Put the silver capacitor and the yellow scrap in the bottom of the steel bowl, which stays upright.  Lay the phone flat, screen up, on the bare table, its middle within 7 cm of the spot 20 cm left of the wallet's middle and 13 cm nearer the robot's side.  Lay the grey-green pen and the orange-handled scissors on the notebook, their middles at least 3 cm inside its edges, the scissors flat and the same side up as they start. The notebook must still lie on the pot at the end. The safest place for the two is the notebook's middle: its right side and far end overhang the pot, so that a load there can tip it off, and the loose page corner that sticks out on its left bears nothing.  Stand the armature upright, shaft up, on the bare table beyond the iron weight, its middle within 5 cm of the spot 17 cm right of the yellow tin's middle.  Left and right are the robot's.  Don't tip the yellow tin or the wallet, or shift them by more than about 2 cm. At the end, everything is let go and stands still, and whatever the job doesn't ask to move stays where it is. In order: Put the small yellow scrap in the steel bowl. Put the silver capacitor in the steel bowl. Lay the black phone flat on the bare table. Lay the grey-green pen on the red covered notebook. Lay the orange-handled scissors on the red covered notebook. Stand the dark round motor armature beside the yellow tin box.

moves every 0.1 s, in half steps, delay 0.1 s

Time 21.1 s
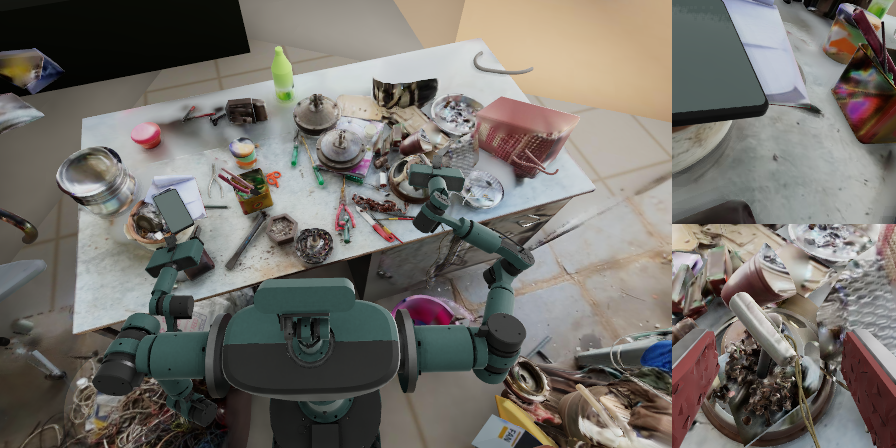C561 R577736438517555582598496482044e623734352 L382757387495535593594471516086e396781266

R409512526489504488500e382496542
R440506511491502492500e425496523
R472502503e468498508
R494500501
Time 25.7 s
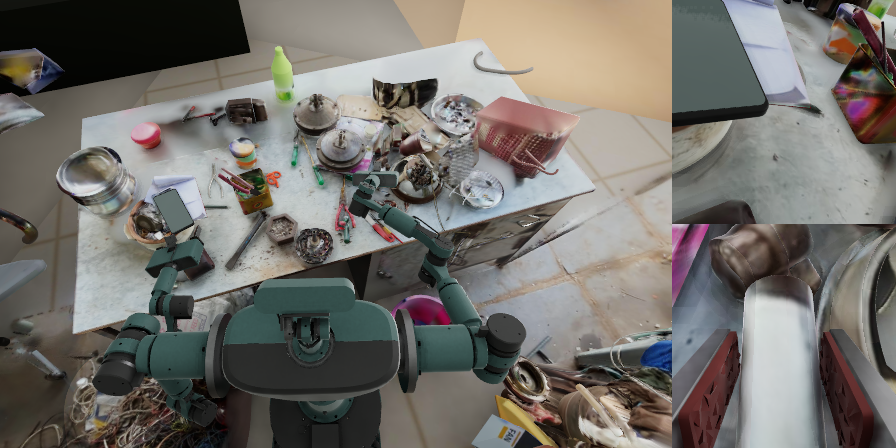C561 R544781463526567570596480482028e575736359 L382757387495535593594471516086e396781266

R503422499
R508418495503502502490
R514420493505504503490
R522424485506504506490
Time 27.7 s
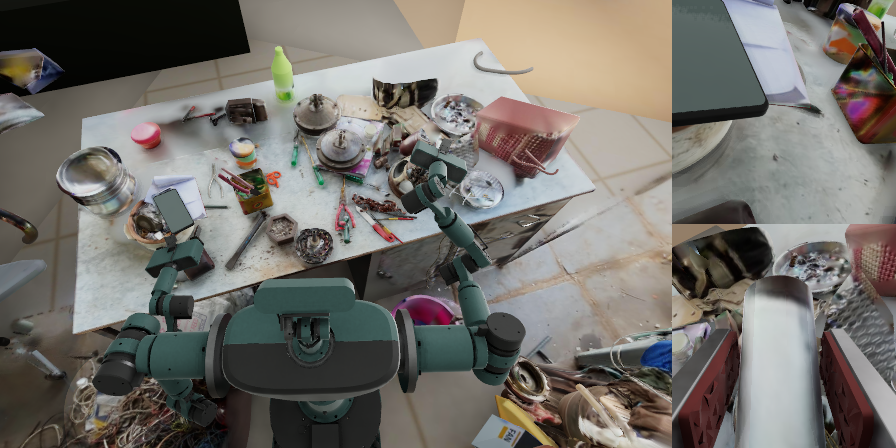C561 R581718439525547585591519463028e601743355 L382757387495535593594471516086e396781266

hold
R526528512491502496490e512504496
R589596536472502491490e546514480
R660668547452502493490e580522462
R699700528446502498490e592522450
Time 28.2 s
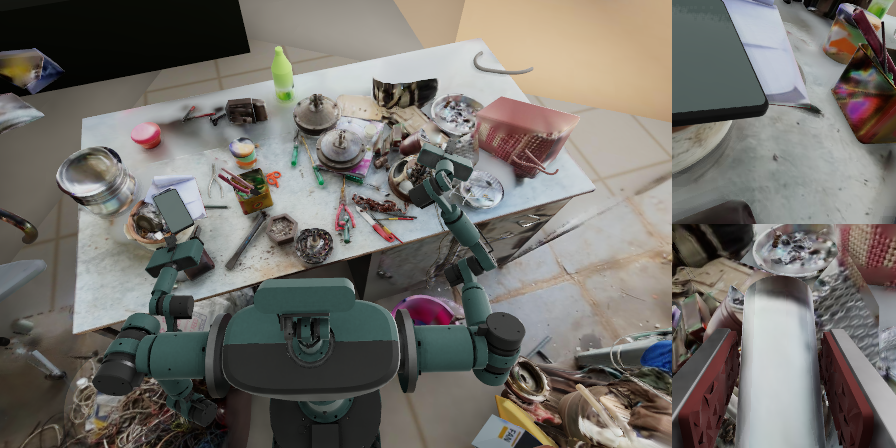C561 R593732445526558577592510461028e607745353 L382757387495535593594471516086e396781266

R696682499455504507490e587518447
R636622486473504509490e558510462
R554546490491502503490e523504484
R508506498
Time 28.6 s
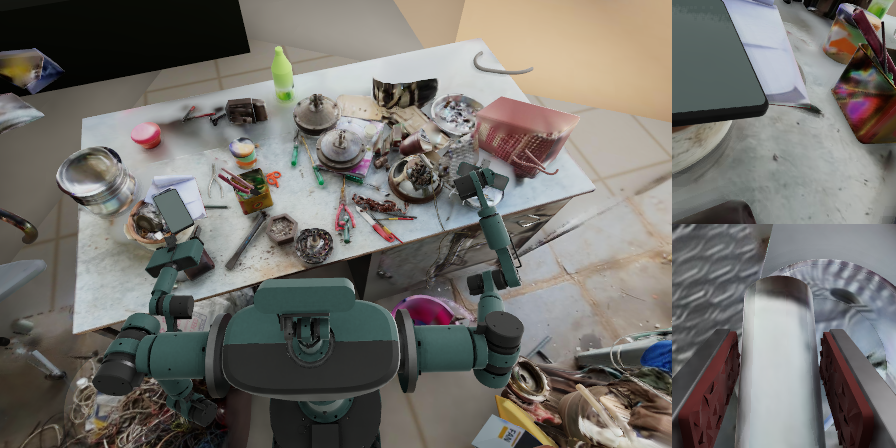C561 R627763445526577558590501457028e622748344 L382757387495535593594471516086e396781266

hold
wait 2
R507514504e499502497
R522550514e502510489
R538588518e504520479
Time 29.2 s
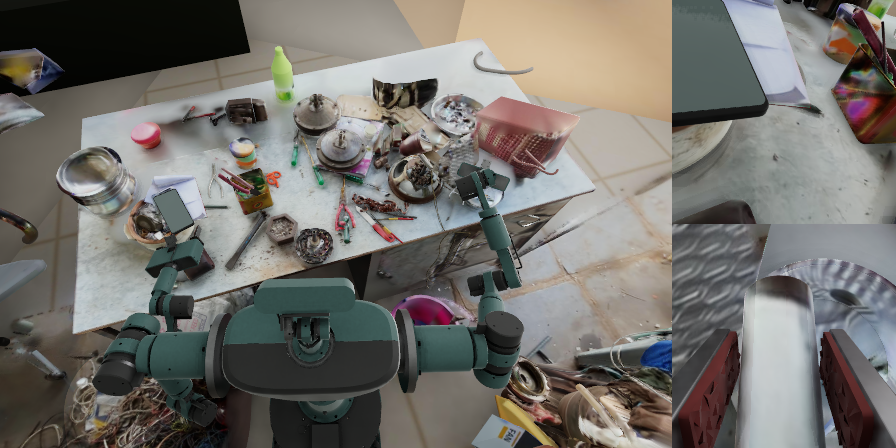C561 R628766447526577558591501458028e622749343 L382757387495535593594471516086e396781266

R548604515e508522474
R548600507e508520474
R535568501e504514483
R514526500e502504494
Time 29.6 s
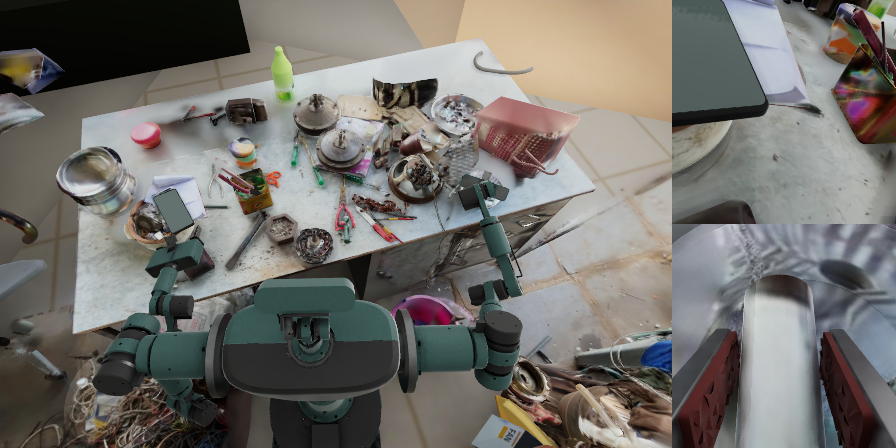C561 R636786449526578558591501458028e623753338 L382757387495535593594471516086e396781266

R503504499
hold
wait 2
R500500500500502500514
R500500500500502500511
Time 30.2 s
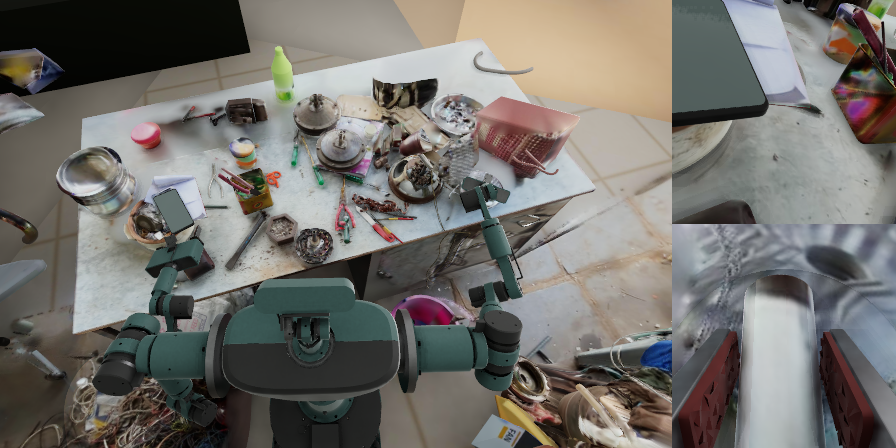C561 R638788449526578557591501458029e624753337 L382757387495535593594471516086e396781266

R500500500500500500508
hold
hold
hold
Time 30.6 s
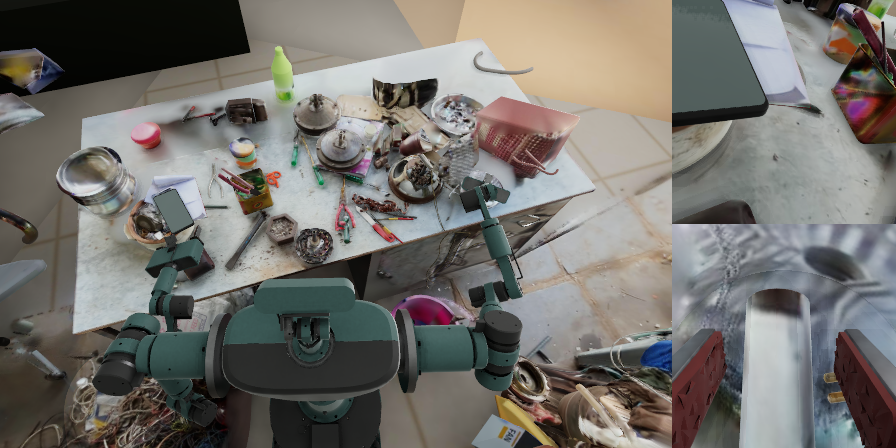C561 R638788449526578558590501457039e624753337 L382757387495535593594471516086e396781266

R498482496
R497464493
R497448491
R494440487
R491436473
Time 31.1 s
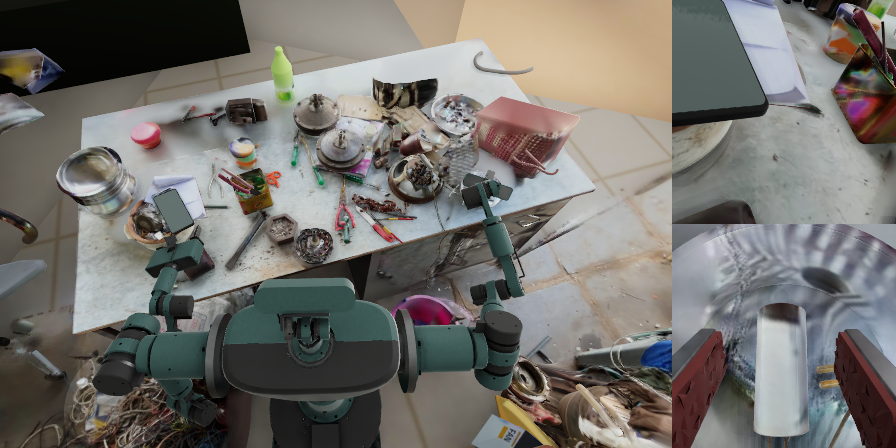C561 R637780447526578557591501458039e625752338 L382757387495535593594471516086e396781266

R486432460
R483430449
R482428440
R483428439
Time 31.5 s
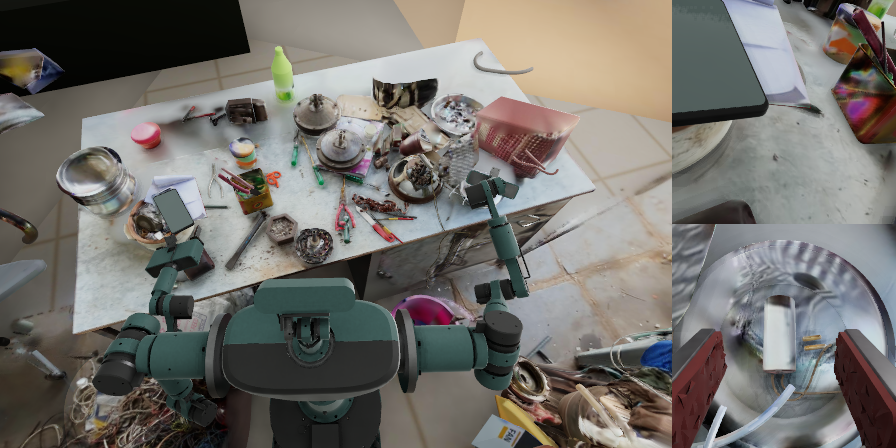C561 R634765438526578557591501458039e627751337 L382757387495535593594471516086e396781266

R483432441
R486448455
R489462469
R495480485
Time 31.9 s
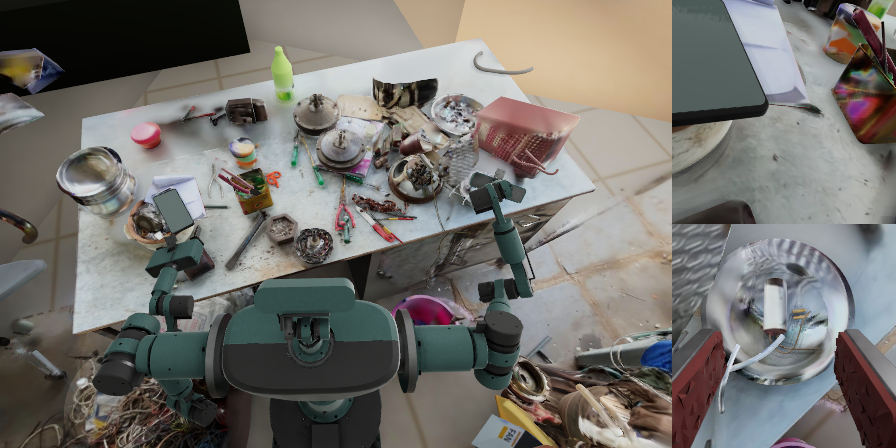C561 R630752427526578557591501458039e629749337 L382757387495535593594471516086e396781266

R499494497
hold
hold
L492488512491498499500
L486476525482496498500
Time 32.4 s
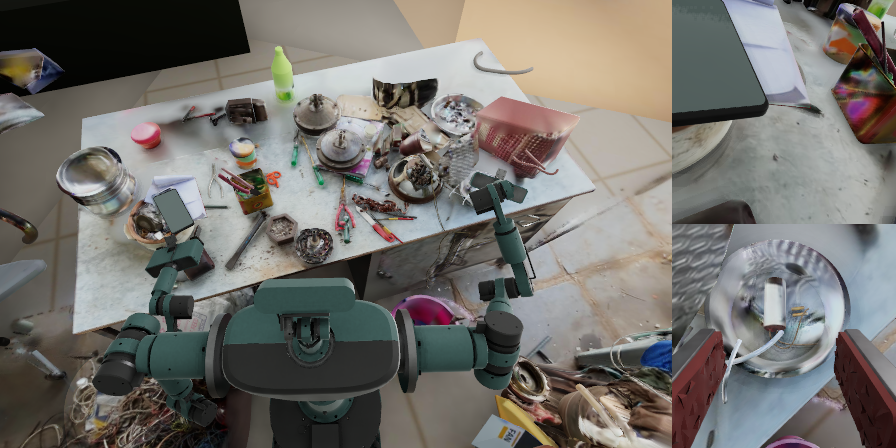C561 R630750426526577558591501458039e630749338 L381758388495537593594471517086e395781270

L478458541474496495500
L473452549467494495500
L469444554469494496500
L468446553467494495500
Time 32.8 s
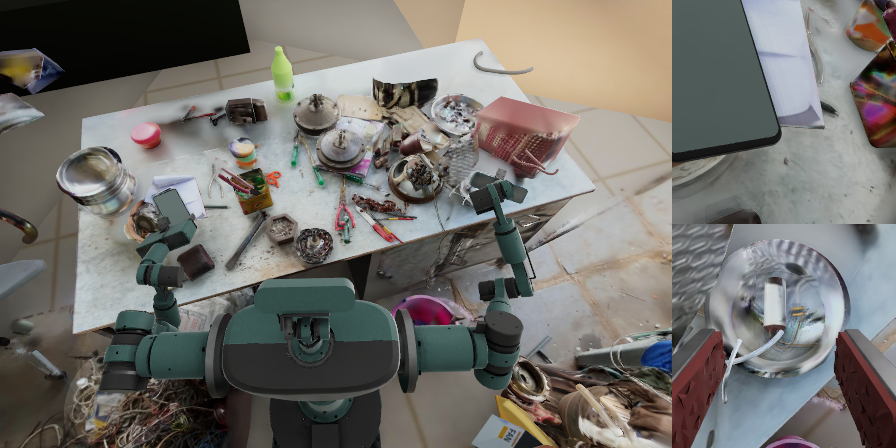C561 R630750426526577558591501458039e630749338 L377751396493557582592472527086e385777307

L471446552467494495500
L471448552467494495500
L470448550466492494500
L473452549466494494500
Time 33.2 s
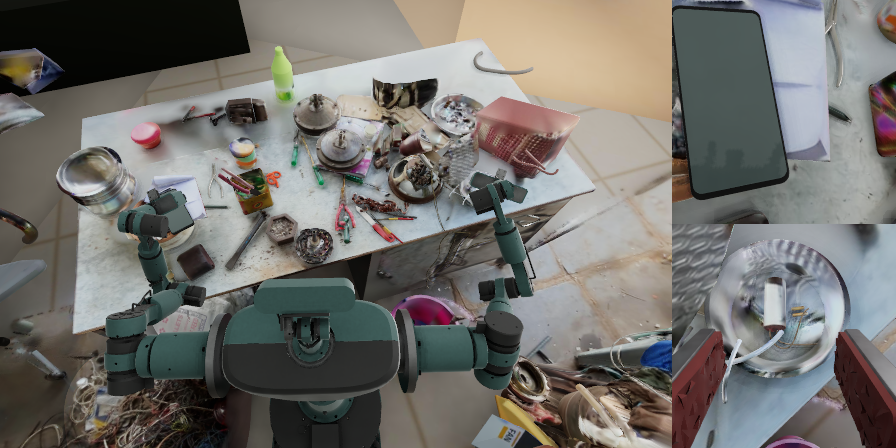C561 R630750426526577558591501458039e630749338 L370742406492577563590478538086e379757340

L472448551467494495500
L471448548466492494500
L475456541472494496500
L481462533478496497500
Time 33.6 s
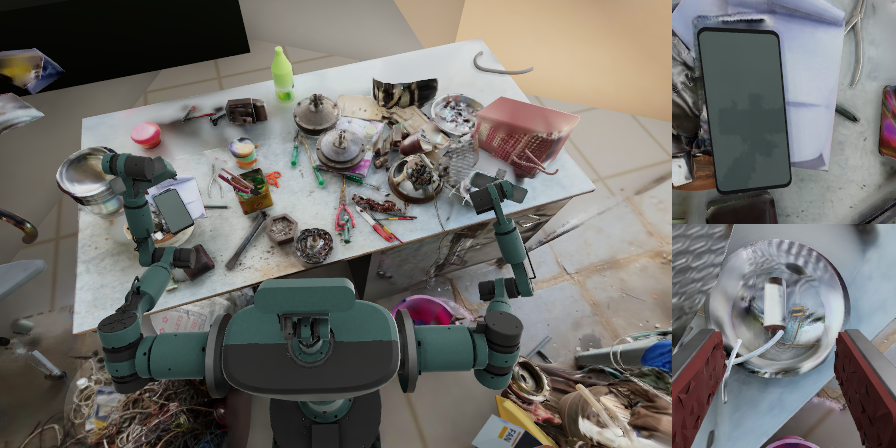C561 R630750426526577558591501458039e630749338 L364733417493591541587486547086e375735356

L489480517489498498500
L497494505
hold
hold
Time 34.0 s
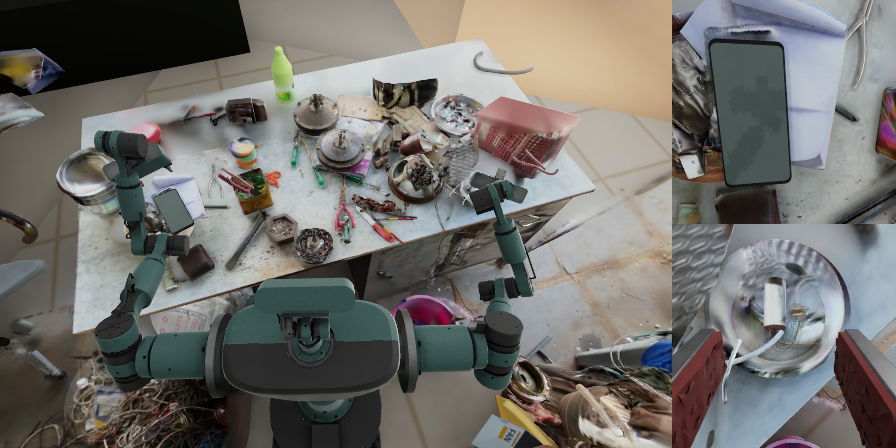C561 R630750426526577558591501458039e630749338 L362729420493594534586488549086e374726359

hold
L500540500489498498500e501512496
L497632493466494494500e503540485
L497700479449492493500e503562473
L497666472458492494500e503552478
L498572484482496498500e500522488
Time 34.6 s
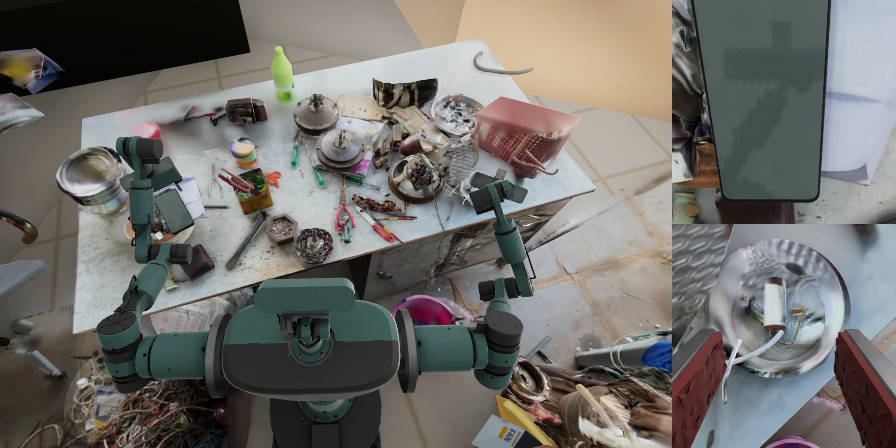C561 R630750426526577558591501458039e630749338 L361758417496599509583499555086e374733356

L499514497
hold
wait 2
L501504498
L499508497
